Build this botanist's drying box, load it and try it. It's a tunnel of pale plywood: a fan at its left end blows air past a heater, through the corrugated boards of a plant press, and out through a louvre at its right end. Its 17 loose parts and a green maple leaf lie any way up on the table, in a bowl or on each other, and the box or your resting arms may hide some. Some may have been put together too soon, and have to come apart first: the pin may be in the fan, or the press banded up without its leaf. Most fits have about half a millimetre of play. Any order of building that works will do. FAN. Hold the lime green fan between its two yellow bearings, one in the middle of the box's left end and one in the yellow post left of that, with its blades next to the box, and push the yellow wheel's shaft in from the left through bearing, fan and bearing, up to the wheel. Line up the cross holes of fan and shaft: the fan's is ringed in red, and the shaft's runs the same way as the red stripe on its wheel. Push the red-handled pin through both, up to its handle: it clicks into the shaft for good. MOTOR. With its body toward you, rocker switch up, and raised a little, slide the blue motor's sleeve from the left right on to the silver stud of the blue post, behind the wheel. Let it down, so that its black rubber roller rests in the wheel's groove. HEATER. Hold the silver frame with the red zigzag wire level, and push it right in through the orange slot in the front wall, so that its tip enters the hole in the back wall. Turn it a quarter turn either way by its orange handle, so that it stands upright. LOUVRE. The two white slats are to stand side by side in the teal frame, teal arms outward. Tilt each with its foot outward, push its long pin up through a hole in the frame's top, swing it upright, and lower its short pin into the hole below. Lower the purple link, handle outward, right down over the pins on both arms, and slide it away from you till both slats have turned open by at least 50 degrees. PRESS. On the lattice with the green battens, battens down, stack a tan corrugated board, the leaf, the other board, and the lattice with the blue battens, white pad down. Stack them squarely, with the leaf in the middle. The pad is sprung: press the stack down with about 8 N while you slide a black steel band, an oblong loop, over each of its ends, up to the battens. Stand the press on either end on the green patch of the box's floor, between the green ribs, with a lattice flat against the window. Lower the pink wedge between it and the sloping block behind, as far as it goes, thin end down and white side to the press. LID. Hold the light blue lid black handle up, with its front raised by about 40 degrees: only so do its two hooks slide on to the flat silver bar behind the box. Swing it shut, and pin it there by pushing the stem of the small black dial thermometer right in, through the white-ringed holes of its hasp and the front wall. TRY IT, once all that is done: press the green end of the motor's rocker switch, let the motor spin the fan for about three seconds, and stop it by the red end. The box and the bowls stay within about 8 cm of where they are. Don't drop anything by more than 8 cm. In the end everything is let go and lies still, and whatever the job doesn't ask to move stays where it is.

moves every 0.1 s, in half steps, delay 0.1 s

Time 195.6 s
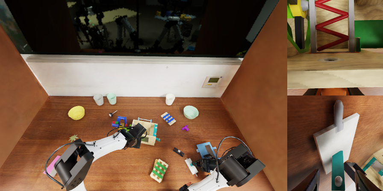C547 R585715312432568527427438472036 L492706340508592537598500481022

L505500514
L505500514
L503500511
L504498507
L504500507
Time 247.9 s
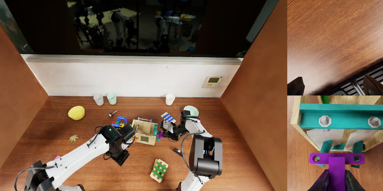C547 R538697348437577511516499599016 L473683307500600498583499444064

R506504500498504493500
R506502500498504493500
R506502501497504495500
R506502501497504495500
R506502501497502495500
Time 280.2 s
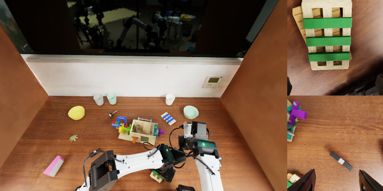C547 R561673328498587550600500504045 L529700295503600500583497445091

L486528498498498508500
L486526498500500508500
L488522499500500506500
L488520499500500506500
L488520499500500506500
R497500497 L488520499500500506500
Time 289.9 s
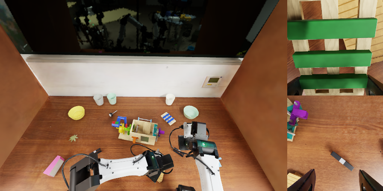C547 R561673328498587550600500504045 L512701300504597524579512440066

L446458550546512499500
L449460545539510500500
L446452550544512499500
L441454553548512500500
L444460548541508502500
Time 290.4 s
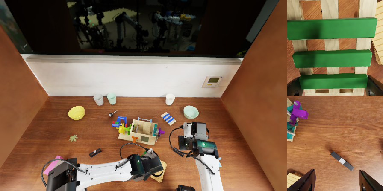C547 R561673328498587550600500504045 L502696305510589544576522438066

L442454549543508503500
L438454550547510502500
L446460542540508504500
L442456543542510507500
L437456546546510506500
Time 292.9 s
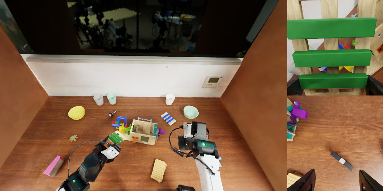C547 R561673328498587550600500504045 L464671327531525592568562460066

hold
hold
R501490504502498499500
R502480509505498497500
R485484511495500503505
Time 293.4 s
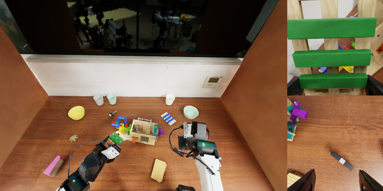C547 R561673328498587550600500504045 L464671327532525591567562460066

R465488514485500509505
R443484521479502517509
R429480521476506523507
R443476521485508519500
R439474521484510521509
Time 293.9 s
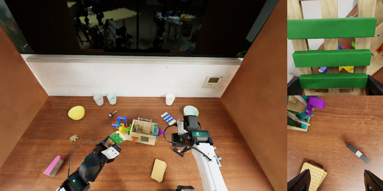C547 R550673328489594533599509506056 L464671327532525591567562460066

R425476518479510526509
R431478519483508525500
R425478518481508526508
R417476516476508529508
R427478518481506526500
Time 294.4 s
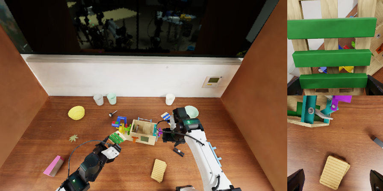C547 R539671329480596519598520502070 L464671327532525591567562460066

R423480517478508528509
R414478515474508530509
R424478516478506528500
R420482515476506529508
R412478513472506530508
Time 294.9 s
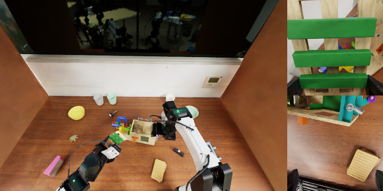C547 R524670331466594502594534494084 L464671327532525591567562460066

R420480513477504527500
R416480514474506528506
R413476511472506530505
R420478513477504527500
R417480510472504528500
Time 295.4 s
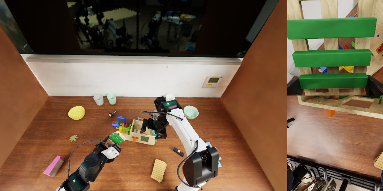C547 R509668333453587486588545486092 L464671327532525591567562460066

R411478510469504531500
R421478511474504528500
R417480510472504530500
R411476510469506531500
R421478509474504528500
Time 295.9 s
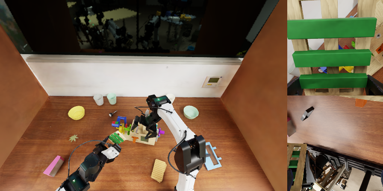C547 R496666334443577473582553477092 L464671327532525591567562460066

R422480505470504527500
R424476507470504527500
R425476510473504526500
R434480508475504525500
R445482506478504521500
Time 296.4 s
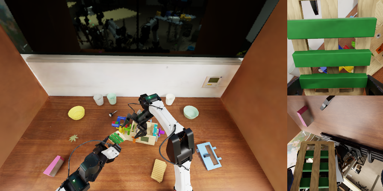C547 R483665335433564462574558466092 L464671327532525591567562460066

R451482506481502518500
R465482499488502515500
R477482492493502511500
R487482486494500509500
R492482483496500507500
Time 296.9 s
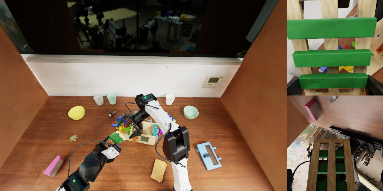C547 R477664335429556458570559460092 L464671327532525591567562460066

R494478482498500508500
R495476478500500506500
R494472484502500509500
R495472488502500509500
R493478494502500509500
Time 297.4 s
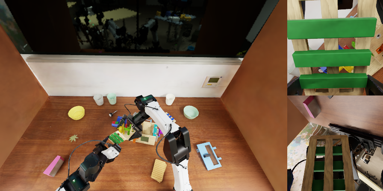C547 R477663332429556457571558460092 L464671327532525591567562460066

R495482495502500507500
R495482495502500507500
R495480495502500509500
R495482497500500506500
R497488497
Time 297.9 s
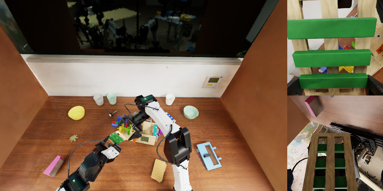C547 R477662332428554457569560460092 L464671327532525591567562460066

R496494499
R498496500
hold
hold
R491502496
R481506487
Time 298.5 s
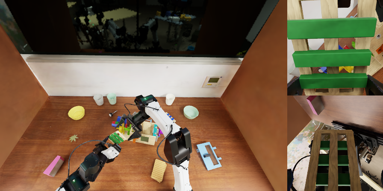C547 R476661331427554457568561460092 L464671327532525591567562460066

R476512481
R479516478494500499500
R484518483494502499500
R487516486494502499500
R493512488495502497500
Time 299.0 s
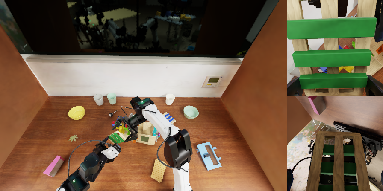C547 R471663329427553458568563462092 L464671327532525591567562460066

R492510490
R489512493
R489514493
R490516491
R496512493
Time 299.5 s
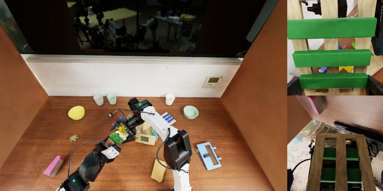C547 R468664327427553457568563461092 L464671327532525591567562460066

R501510496
R502506499
R502506499
R502508499
R504506499
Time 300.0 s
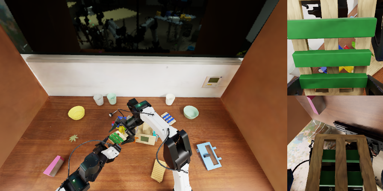C547 R468664327427553457568562460092 L464671327532525591567562460066

R502506500
R502504500
R502504500
R502504500
hold
R501502502500500500467
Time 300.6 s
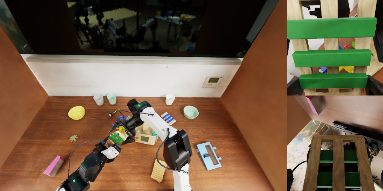C547 R468665326427553457568561460092 L464671327532525591567562460066

R501502502500500500467
R501502502500502500484
R500500502500500500494
R500500502500500500494
R500500502500500500494
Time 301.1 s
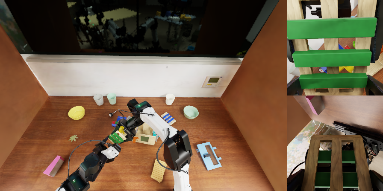C547 R468665326427553457568561460066 L464671327532525592567562460066

R500500502500500500504
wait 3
L502502500500500500514
L502502500500500500514
L500502500500500502509
hold
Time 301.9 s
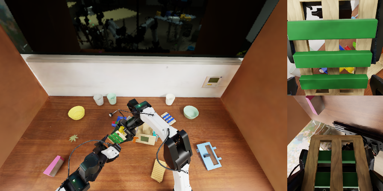C547 R468665326427553457568561460066 L464670328532524592567562460079

hold
hold
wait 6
L497484487502500499500
L494468474503500495500
L486458459504498491500
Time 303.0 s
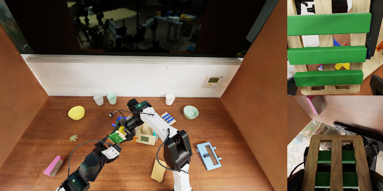C547 R468665327427553457568561460066 L464671326532527591566563458079

L475452452505496487500
L462464463498486485500
L455478476492480483500
L450492495482472481500
L448500509474468479500
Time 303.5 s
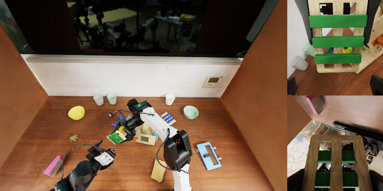C547 R468665327427553457568561460066 L458666318530530591569559458079

L448506518469464476500
L454514519465468475500
L459514516466470473500
L462510513466472471500
R503508497510496502500 L464506511469474469500
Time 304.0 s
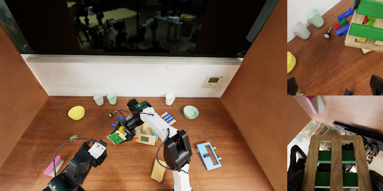C547 R468665327427553457568561460066 L446668321510547587583545466079

R506516493517492504500 L464506513469476469500
R509526488529488507500 L465508514471476470500
R515530481535484507500 L468508512470478472500
R519520476541480508500 L468510510470476472500
R517514473546478512500 L466506512472476472500
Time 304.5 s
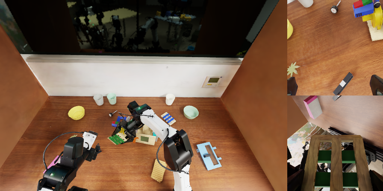C547 R468671327427556460568568472066 L435669323500566575594525478079

R516514471548476512500 L465506514472474472500
R516520469548476512500 L463506515472474474500
R516522471548476512500 L463506515473474475500
R516524471546476512500 L464506513475474477500
R516524471547476510500 L472510505480480480500
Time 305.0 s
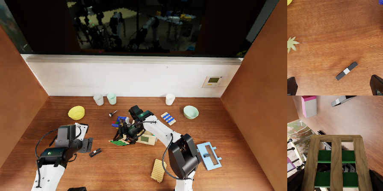C547 R470677325427560468563578503066 L425671326496582557599509494079

R516524471547476510500 L480510499486484484500
R516524471549478510500 L491508496493490488500
R517524473548478512500 L499504498498494493500
R518526471547478510500
R518526471545476509500
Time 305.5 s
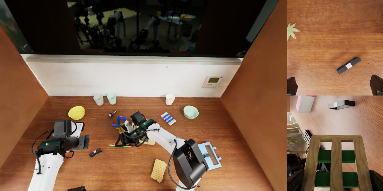C547 R473683322425563479553576538066 L421673326497587549600502502079

R516528471547476510500
R515528473547476510500
R516528471547476510500
R516528471547476510500
R518528471547478510500
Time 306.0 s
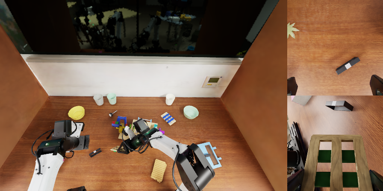C547 R474689320423562486541566563066 L422673326498587549600501503079

R518528471547478510500
R517528473545478509500
R515530473545478509500
R516530471545476509500
R516530469546476508500
